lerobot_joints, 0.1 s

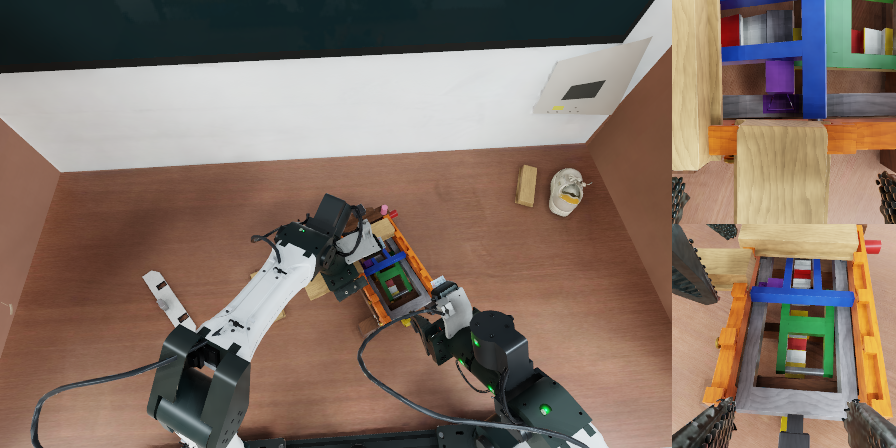R joints 25 35 28 -28 -1 0, 231 -138 189, 73 36 -58, 44 -90 0, 50. L joints -31 107 83 -47 13 35, 347 3 136, 16 -35 -92, -92 -39 -1, 91. Camera 57 43 865, 48 -3 -88, -7 -100 -1
{"right_j1.pos": 25.4, "right_j2.pos": 35.3, "right_j3.pos": 27.9, "right_j4.pos": -27.5, "right_j5.pos": -1.1, "right_j6.pos": -0.1, "right_grip.pos": 55, "left_j1.pos": -30.5, "left_j2.pos": 107.2, "left_j3.pos": 83.2, "left_j4.pos": -47.3, "left_j5.pos": 12.8, "left_j6.pos": 34.7, "left_grip.pos": 99}

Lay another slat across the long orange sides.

{"right_j1.pos": 25.4, "right_j2.pos": 35.3, "right_j3.pos": 27.9, "right_j4.pos": -27.5, "right_j5.pos": -1.1, "right_j6.pos": -0.1, "right_grip.pos": 55, "left_j1.pos": -31.4, "left_j2.pos": 109.0, "left_j3.pos": 84.6, "left_j4.pos": -47.0, "left_j5.pos": 12.9, "left_j6.pos": 33.7, "left_grip.pos": 99}
